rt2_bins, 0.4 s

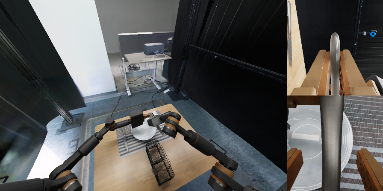R 554 -75 167, 51 25 -82, 44 -90 0, 39. L 605 -42 160, 38 -92 -1, 1 -1 100, 6. Base. Camera 145 -1 741, 77 0 -64, 0 -100 0

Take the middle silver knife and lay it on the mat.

0 129 129 126 128 128 128 255 128 128 128 128 128 128 255 128 128 128
